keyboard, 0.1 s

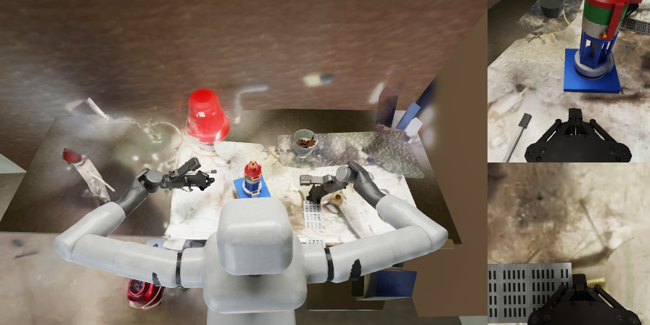R 292 1127 485, -42 91 2, 5 0 100, 0. L -142 1012 525, 82 50 28, 33 0 -95, 0. Camera 1135, -1 86 52, 100 1 0

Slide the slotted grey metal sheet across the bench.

R> d2 r12 s5
